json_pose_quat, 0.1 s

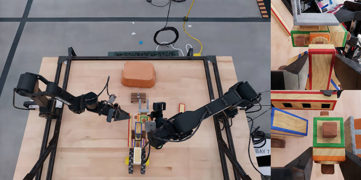R -72 -57 180, 45 49 -75, 87 -2 50, 31. L -50 42 157, -24 -96 -12, -50 2 87, 31. Camera -298 -4 1021, 41 1 -91, 0 -100 -1
{"right": {"position": [-0.072, -0.057, 0.180], "rotation": [0.002, 0.621, 0.698, 0.356], "gripper": 0.031}, "left": {"position": [-0.050, 0.042, 0.157], "rotation": [0.659, 0.694, -0.276, 0.087], "gripper": 0.031}}

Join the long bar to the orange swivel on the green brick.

{"right": {"position": [-0.072, -0.052, 0.181], "rotation": [0.004, 0.625, 0.691, 0.364], "gripper": 0.000}, "left": {"gripper": 0.000}}
